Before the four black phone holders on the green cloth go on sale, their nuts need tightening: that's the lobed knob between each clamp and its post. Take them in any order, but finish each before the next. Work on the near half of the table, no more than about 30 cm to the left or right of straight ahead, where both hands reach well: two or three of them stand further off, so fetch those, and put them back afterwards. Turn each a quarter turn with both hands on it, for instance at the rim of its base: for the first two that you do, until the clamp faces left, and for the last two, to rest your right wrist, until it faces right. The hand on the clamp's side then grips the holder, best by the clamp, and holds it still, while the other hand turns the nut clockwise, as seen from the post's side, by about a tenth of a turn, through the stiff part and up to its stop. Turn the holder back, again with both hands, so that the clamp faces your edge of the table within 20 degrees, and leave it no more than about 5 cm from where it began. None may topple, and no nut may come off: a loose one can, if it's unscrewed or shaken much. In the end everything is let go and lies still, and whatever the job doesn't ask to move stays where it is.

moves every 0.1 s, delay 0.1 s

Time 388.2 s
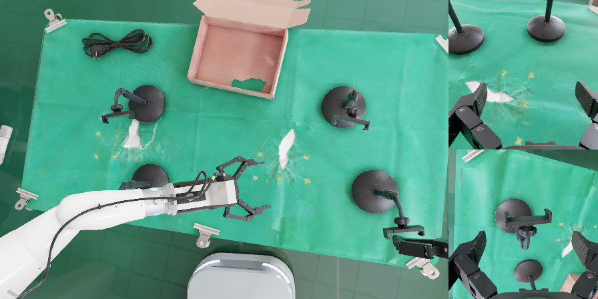C579 R561681222482598494402481490099e563570181 L492714245586550512514498401099e370632199

done
